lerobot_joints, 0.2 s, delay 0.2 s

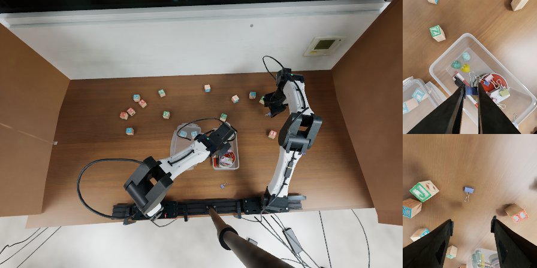R joints -12 137 121 -74 -2 62, 458 -336 76, 1 3 -100, -95 -30 -2, 59. L joints -50 102 66 -26 -3 -2, 278 -71 102, 33 -33 -88, -71 -70 -1, 18. Camera 15 41 918, 36 -2 -93, -5 -100 0
{"right_j1.pos": -11.8, "right_j2.pos": 137.1, "right_j3.pos": 121.4, "right_j4.pos": -73.7, "right_j5.pos": -1.6, "right_j6.pos": 61.5, "right_grip.pos": 62, "left_j1.pos": -49.7, "left_j2.pos": 102.4, "left_j3.pos": 66.4, "left_j4.pos": -26.3, "left_j5.pos": -2.6, "left_j6.pos": -2.4, "left_grip.pos": 18}

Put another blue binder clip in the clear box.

{"right_j1.pos": -14.4, "right_j2.pos": 144.6, "right_j3.pos": 128.6, "right_j4.pos": -72.8, "right_j5.pos": 0.3, "right_j6.pos": 66.2, "right_grip.pos": 63, "left_j1.pos": -54.0, "left_j2.pos": 100.3, "left_j3.pos": 60.5, "left_j4.pos": -19.0, "left_j5.pos": -3.9, "left_j6.pos": -5.4, "left_grip.pos": 3}
